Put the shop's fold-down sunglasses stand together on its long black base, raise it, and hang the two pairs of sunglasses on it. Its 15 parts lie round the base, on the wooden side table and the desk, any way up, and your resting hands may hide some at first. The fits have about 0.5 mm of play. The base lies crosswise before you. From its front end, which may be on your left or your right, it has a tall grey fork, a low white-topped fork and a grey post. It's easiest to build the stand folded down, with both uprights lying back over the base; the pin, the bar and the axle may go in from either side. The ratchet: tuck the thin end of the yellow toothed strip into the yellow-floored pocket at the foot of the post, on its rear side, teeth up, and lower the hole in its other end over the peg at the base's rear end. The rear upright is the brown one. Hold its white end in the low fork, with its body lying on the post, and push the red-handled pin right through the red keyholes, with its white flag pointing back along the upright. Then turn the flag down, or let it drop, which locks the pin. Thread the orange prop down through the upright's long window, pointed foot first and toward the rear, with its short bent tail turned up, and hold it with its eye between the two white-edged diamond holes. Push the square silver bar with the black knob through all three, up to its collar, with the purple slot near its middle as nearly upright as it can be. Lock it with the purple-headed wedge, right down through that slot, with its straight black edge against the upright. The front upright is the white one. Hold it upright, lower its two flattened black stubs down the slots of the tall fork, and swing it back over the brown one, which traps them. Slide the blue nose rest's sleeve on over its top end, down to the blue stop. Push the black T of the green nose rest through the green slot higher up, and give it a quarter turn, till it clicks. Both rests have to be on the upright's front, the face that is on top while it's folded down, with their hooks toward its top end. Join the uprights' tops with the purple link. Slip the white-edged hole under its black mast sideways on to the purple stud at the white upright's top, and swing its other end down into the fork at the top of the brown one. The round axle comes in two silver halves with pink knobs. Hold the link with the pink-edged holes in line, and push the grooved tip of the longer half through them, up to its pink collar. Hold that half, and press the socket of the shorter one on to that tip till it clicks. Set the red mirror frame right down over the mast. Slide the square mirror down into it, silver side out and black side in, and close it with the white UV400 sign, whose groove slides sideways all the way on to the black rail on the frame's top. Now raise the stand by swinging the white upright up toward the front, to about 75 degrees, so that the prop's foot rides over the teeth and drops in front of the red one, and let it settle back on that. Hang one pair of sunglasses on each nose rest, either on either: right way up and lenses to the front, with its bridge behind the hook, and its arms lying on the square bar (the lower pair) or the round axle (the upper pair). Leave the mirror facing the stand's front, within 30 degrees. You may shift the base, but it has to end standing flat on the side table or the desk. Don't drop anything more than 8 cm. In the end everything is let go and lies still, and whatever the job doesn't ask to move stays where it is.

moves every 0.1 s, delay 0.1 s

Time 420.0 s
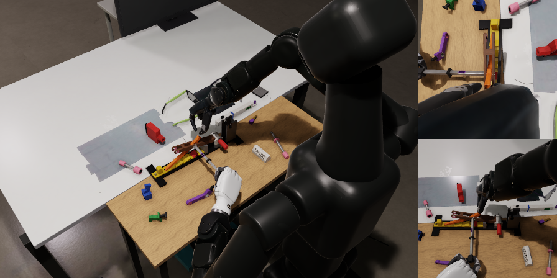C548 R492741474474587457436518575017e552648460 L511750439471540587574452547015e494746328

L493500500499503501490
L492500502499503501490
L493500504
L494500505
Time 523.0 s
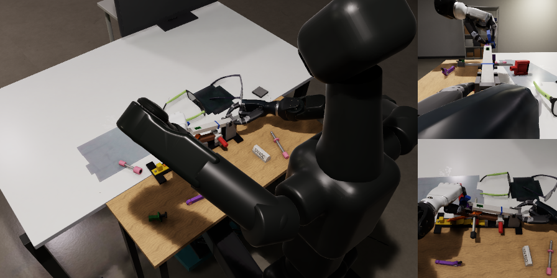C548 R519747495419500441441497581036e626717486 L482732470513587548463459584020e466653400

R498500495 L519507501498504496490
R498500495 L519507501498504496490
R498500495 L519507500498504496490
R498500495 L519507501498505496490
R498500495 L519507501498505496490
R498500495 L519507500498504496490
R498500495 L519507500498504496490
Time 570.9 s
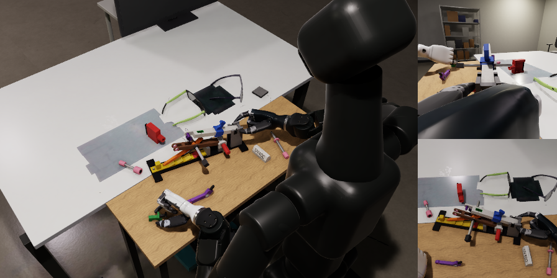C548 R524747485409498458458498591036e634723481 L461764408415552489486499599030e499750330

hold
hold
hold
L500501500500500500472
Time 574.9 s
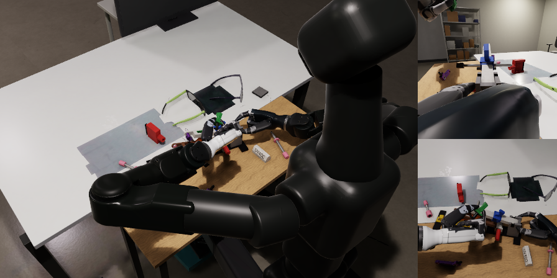C548 R524747485409498458458498591036e634723481 L506709458499496600576565504011e450676368

L483491489494507520494e503454489
L483491489495506517494e504462489
L484492491497503513494e504470489
L487493494498502509494e504478492
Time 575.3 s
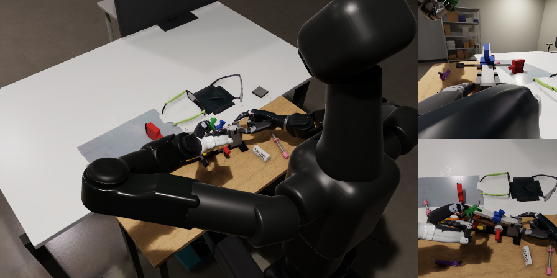C548 R524747485409498458458498591036e634723481 L500708453507505600559580491011e451661365

L493495496498502506494e503487495
L496496499500501503494e501494498
L498498500
hold
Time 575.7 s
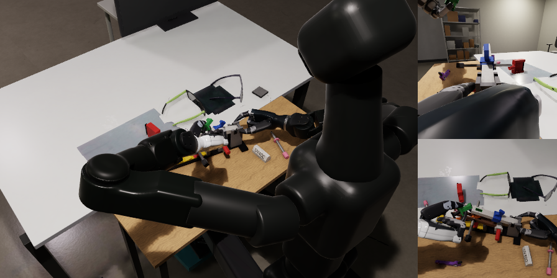C548 R524747485409498458458498591036e634723481 L498707452508508599555583489011e451657363

hold
hold
hold
R501500501500498500490
R501501501499496499490
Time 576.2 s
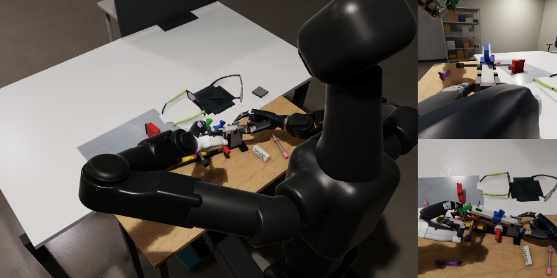C548 R524747486410498457457498590036e634723481 L498707452509507599555583489011e451657363

R502501500500495499490
R502501499500494500490
R503501498500494500490
R503501497500494500490
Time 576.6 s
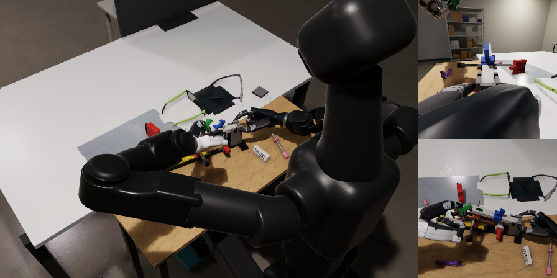C548 R524747487412498453453498588036e634721482 L498707452509507599555583489011e451657363

R503501496499493499490
R503501496499493499490
R502500495500493500490
R502501495500493500490
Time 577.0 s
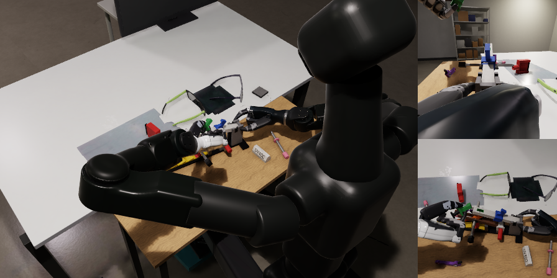C548 R524747488415499448448497585036e634720483 L498707452509507599555583489011e451657363

R502501494500493500490
R503500494499493500490
R503501494499493500490
R503501493500493499490
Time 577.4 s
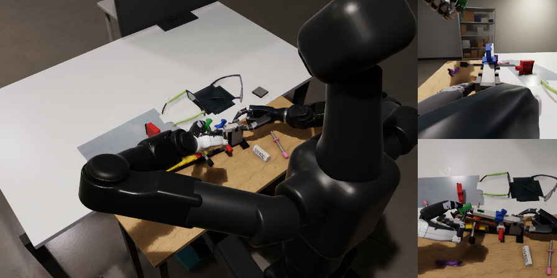C548 R525747488418499443443497582036e634719484 L498707452509507599555583489011e451657363

R502501493500494499490
R502500493499496500490
R502501493499497500490
R501501492499497500490
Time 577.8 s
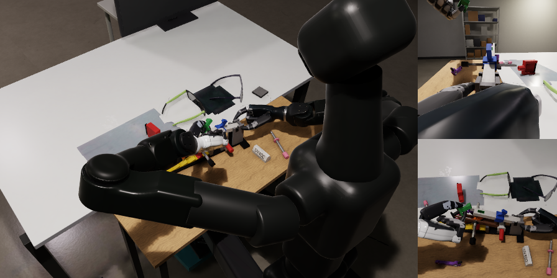C548 R525747488419499441441497581036e633718484 L498707452509507599555583489011e451657363

R501501492499497500490
R501501493
R501501495
R501501495
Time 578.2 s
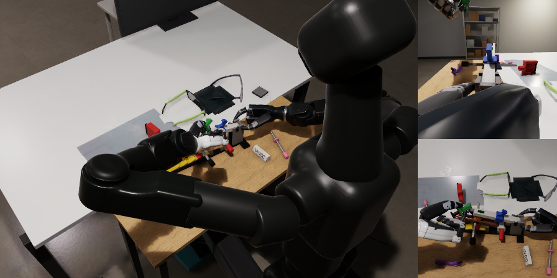C548 R525747488420499440440497580036e633718485 L498707452509507599555583489011e451657363

R501501495
R500500496
R500501496
R500500497
R500500497
R500500498
hold
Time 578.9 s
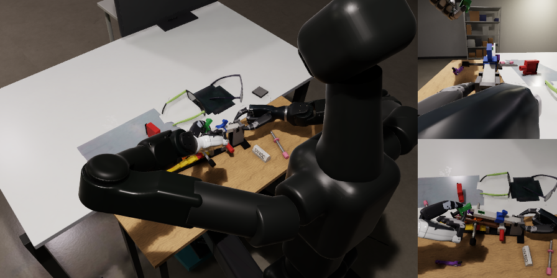C548 R526747488420499440440498580036e634717485 L498707452509507599555583489011e451657363

hold
R499501498500498500490
R499500498500496500490
R499500498500495500490
R498500499500495500490
R498500499500496500490
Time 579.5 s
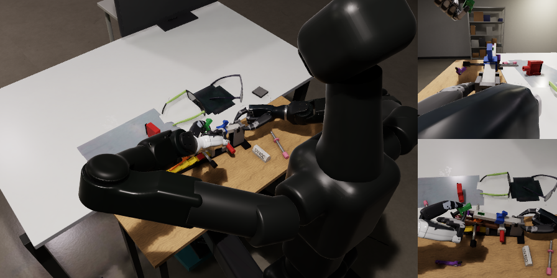C548 R526747487424499435435498576036e633717485 L498707452509507599555583489011e451657363

R498500500500496500490e496505498
R498500500500496500490e496506497
R498500500500496501490
R498500500
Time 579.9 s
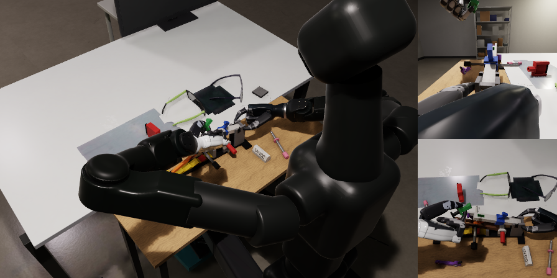C548 R526747487428499431431498572036e632718485 L498707452509507599555583489011e451657363

R497500500
R497500501
R498500501
R498500501
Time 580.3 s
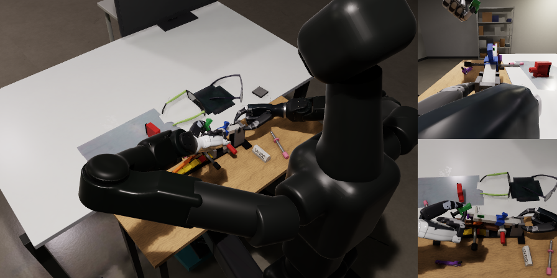C548 R526747487428498430430498572036e632718485 L498707452509507599555583489011e451657363

R498500501
R498500501
R498500501
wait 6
R499501501500501500519
R499501500500501500519
R499500501501501500514
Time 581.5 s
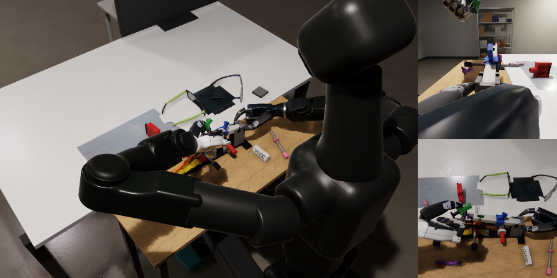C548 R525747486429498430430498571043e632718485 L498707452509507599555583489011e451657363

R500498504500501500505
R501499504
R501499504
R501500503
R501500503
R501500503
R500500502
hold
R508495509
R516490517
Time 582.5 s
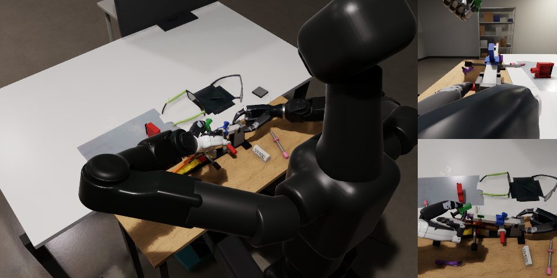C548 R527746487430498429429499570044e633717485 L498707452509507599555583489011e451657363

R513479517502501501500
R506470515e510489504
R494456505503498503500e502487506
R487449497504496504500
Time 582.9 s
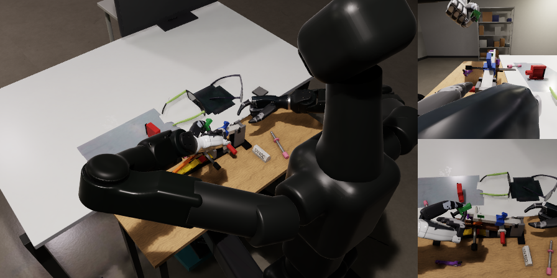C548 R528735491430499429429496570045e634712487 L498707452509507599555583489011e451657363

R482447488506494505500
R479447483508492506500
R479450479509490507500
R478451475511489507500
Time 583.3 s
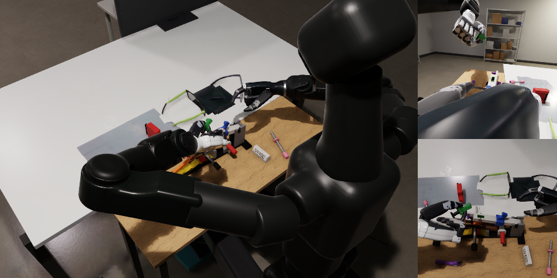C548 R521717484438502422422485561045e629706491 L498707452509507599555583489011e451657363

R478453470512489508500
R478454467513489509500e474489507
R479458467513489509496e473491506
R480461467512489510500
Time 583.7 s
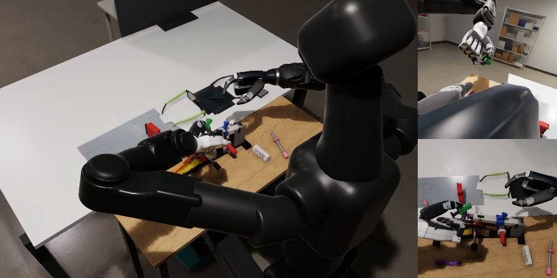C548 R515703474448509415418469548045e622702494 L498707452509507599555583489011e451657363

R481466468513490511500
R481469468513491511500
R481485471513494511500
R480499475512496511500
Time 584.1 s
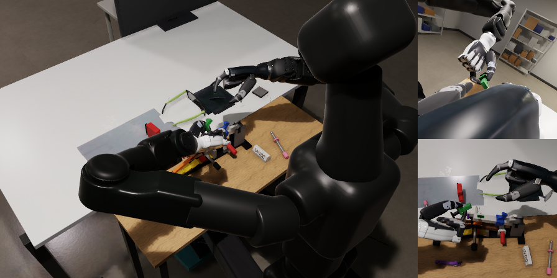C548 R507693464454519413419450531045e613700495 L498707452509507599555583489011e451657363

R488505484506497506500
R495511492501499501500
R498515501
R499517502499502499500
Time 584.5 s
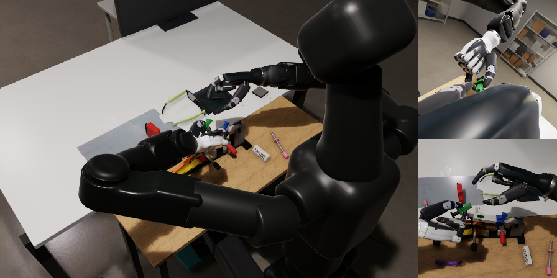C548 R505697459456523413421445526045e609702494 L498707452509507599555583489011e451657363

R499515501
R499512501499502500500
R499509501
R499509500500501500500
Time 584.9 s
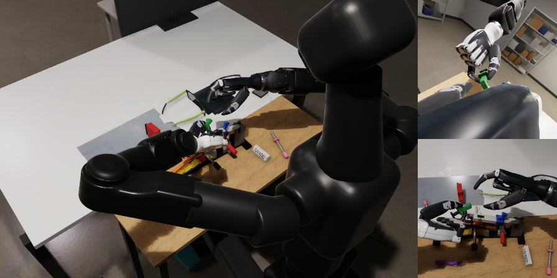C548 R504701460454522414421446528045e609704493 L498707452509507599555583489011e451657363

R499508500
R499508500500501499500
R499507500e500509496
R500503500e500509497
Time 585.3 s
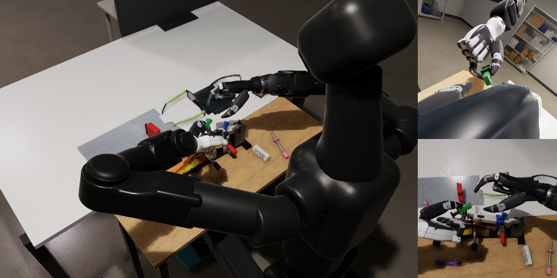C548 R504704460453524415421446529045e610706492 L498707452509507599555583489011e451657363

hold
hold
hold
hold
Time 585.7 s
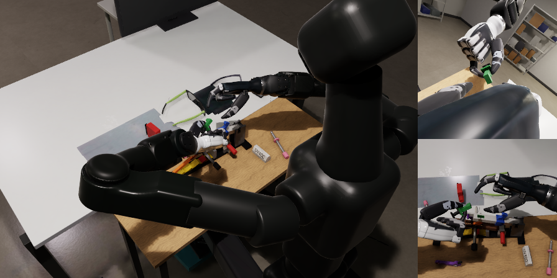C548 R504705460453523415421447529045e609708491 L498707452509507599555583489011e451657363

R496502494
R494502489
R493502486
R493502486
R494502489
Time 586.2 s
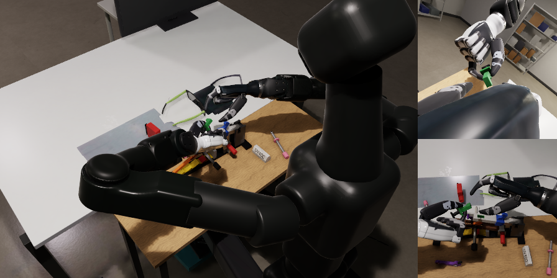C548 R502706457453523415421447529045e607709491 L498707452509507599555583489011e451657363

R497501493
R497500494
R497501494
R496501492
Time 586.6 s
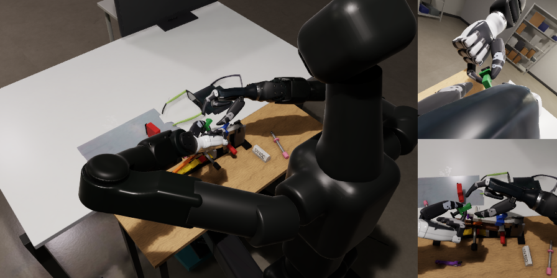C548 R500706454453523415421447529045e605710490 L498707452509507599555583489011e451657363

R496501492
R497501493
R498500496
R499500498
